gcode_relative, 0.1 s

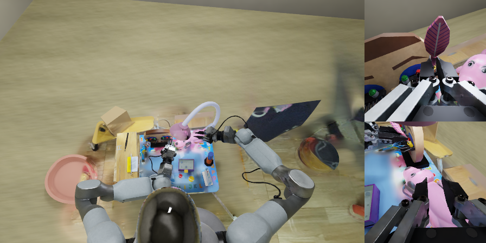R 562 -132 128, 32 84 -44, 94 -34 3, 20. L 552 17 126, 97 -19 -17, -23 -92 -31, 7. Camera 42 -32 1288, 47 -2 -88, -7 -100 -1

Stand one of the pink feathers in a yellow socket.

T1 G91 G1 X0.0 Y0.0 Z0.0 A0.0 B0.0 C0.0 S20.3
T2 G91 G1 X0.9 Y0.6 Z-1.7 A0.0 B0.0 C0.0 S0.0
